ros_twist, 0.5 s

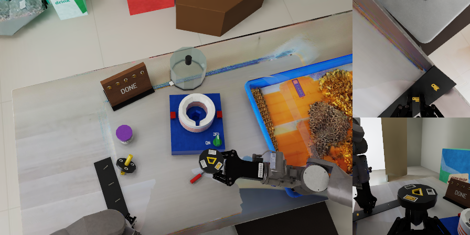R 313 -111 163, 44 90 1, 90 -44 0, 20. L 235 150 13, 3 3 -100, -70 71 0, 12. Camera 160 26 985, 34 -11 -93, -31 -95 0

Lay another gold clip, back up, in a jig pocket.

right_twist: {linear: {x: 0.000, y: 0.000, z: 0.000}, angular: {x: 0.00, y: 0.00, z: 0.00}}
right_gripper: {position: 0.000}
left_twist: {linear: {x: 0.000, y: 0.000, z: 0.030}, angular: {x: 0.00, y: 0.00, z: 0.00}}
left_gripper: {position: 0.005}
